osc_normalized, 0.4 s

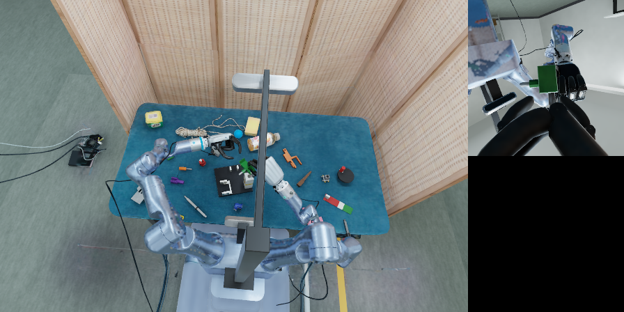R 337 -11 292, 4 90 -43, 29 40 87, 15, tips -28 100 106, -50 113 131, -52 87 95, -55 85 65, -70 83 53. L 391 52 286, -71 -70 -2, 69 -70 18, 32, tips 22 99 117, 45 121 138, 38 76 82, 48 74 63, 62 70 51. Camera -155 32 1297, 47 2 -88, 8 -100 2

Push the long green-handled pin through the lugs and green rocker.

[0.077, 0.047, -0.121, -0.072, 0.182, -0.085, 1.00, 0.000, 0.000, 0.000, 0.000, 0.000, 0.000, 0.000, 0.000, 0.000, 0.000, 0.000, 0.000, 0.000, 0.000, 0.000, -0.020, 0.175, -0.035, 0.086, -0.082, 0.143, 0.22, 0.000, 0.000, 0.000, 0.000, 0.000, 0.000, 0.000, 0.000, 0.000, 0.000, 0.000, 0.000, 0.000, 0.000, 0.000]
